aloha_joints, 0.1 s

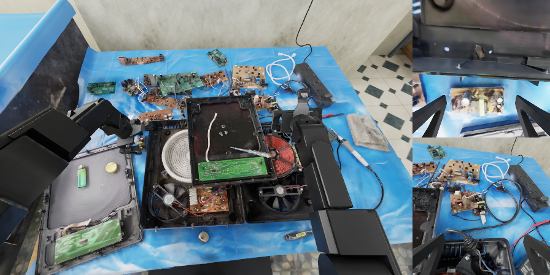R joints -6 9 1 -86 0 -1 34, 609 -271 165, 85 -10 -52, -3 -99 14, 99. L joints 41 -25 -47 33 -21 -63 -1, 567 290 17, 2 -25 -97, -99 -12 1, 87. Torso joints 33. Base. Camera 218 26 673, 50 -1 -87, 0 -100 0
[0.724, -0.433, -0.820, 0.580, -0.364, -1.100, -0.021, 0.87, -0.099, 0.150, 0.012, -1.507, -0.006, -0.024, 0.593, 0.99, 0.033, 0.000, 0.000, 0.000]

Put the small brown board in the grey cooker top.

[0.728, -0.426, -0.830, 0.559, -0.375, -1.090, -0.003, 0.88, -0.099, 0.150, 0.012, -1.507, -0.006, -0.024, 0.593, 0.99, 0.033, 0.000, 0.000, 0.000]
